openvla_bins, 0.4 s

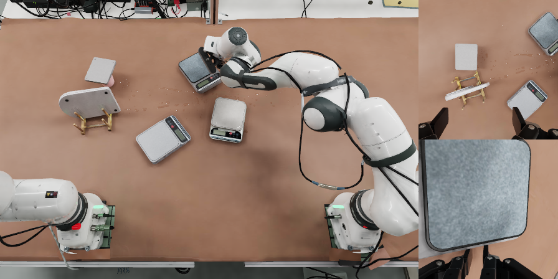R 20 -388 1231, -25 -4 97, -52 -84 -17, 17. L -400 -388 707, 0 34 94, 99 16 -5, 84. Camera 1036, 0 -36 -93

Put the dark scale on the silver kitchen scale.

131 124 128 128 128 128 51 128 128 128 128 128 128 253
